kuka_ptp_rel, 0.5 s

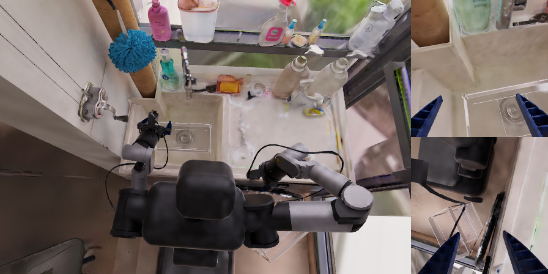R joints -36 -110 49 -136 70 -62 21, 150 -287 75, -25 24 -94, 95 24 -19, 60. L joints -3 9 5 -137 -167 -80 -85, 433 222 81, 79 -11 -61, -14 -99 -1, 102. Camera -2 -22 1209, 31 0 -95, 6 -100 2

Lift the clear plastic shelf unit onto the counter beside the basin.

R: PTP_REL {A1 5.03, A2 -8.54, A3 7.52, A4 -2.65, A5 3.95, A6 5.63, A7 -9.12}
R: GRIP(61.0)
